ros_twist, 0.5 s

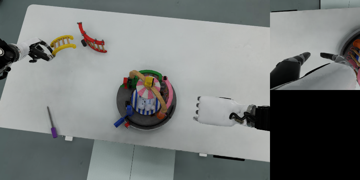R 304 -215 109, -7 -9 -99, 8 99 -9, 21, tips -25 137 200, -32 175 214, -39 127 163, -60 130 156, -82 134 150. L 512 350 69, 13 -73 -67, 79 48 -37, 9, tips 28 121 188, 30 167 199, 37 127 148, 58 132 142, 80 136 135. Camera 184 -1 773, 29 4 -96, 9 -100 -1

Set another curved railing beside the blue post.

right_twist: {linear: {x: 0.000, y: 0.000, z: 0.000}, angular: {x: 0.00, y: 0.00, z: 0.00}}
right_gripper: {position: 0.025}
right_thumb: {thumb_x: 0.000, thumb_y: 0.000, thumb_z: 0.000}
right_index: {index_x: 0.000, index_y: 0.000, index_z: 0.000}
right_middle: {middle_x: 0.000, middle_y: 0.000, middle_z: 0.000}
right_ring: {ring_x: 0.000, ring_y: 0.000, ring_z: 0.000}
right_little: {little_x: 0.000, little_y: 0.000, little_z: 0.000}
left_twist: {linear: {x: -0.045, y: -0.025, z: 0.052}, angular: {x: -0.20, y: 0.14, z: -0.09}}
left_gripper: {position: 0.000}
left_thumb: {thumb_x: 0.000, thumb_y: 0.000, thumb_z: 0.000}
left_index: {index_x: 0.000, index_y: 0.000, index_z: 0.000}
left_middle: {middle_x: 0.000, middle_y: 0.000, middle_z: 0.000}
left_ring: {ring_x: 0.000, ring_y: 0.000, ring_z: 0.000}
left_little: {little_x: 0.000, little_y: 0.000, little_z: 0.000}
